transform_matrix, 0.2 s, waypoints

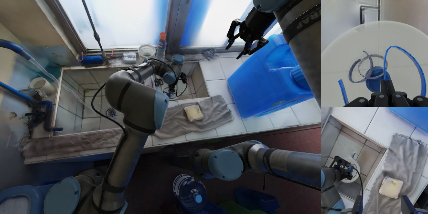R 418 -397 693, 0 0 -100, -88 -47 0, 55. L 539 -236 169, -21 3 -98, -98 0 21, 3. Camera 73 -1 1060, 36 -14 -92, -17 -98 8
right matrix: 0.468 -0.884 -0.004 0.418 -0.884 -0.468 0.003 -0.397 -0.004 0.002 -1.000 0.693; gripper: 0.055
left matrix: -0.002 -0.978 -0.207 0.539 -0.999 -0.004 0.031 -0.236 -0.032 0.207 -0.978 0.169; gripper: 0.003

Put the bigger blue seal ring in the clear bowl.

right matrix: 0.467 -0.884 -0.005 0.417 -0.884 -0.467 0.001 -0.398 -0.004 0.004 -1.000 0.693; gripper: 0.030
left matrix: -0.004 -0.978 -0.210 0.539 -0.999 -0.004 0.035 -0.235 -0.035 0.210 -0.977 0.170; gripper: 0.018
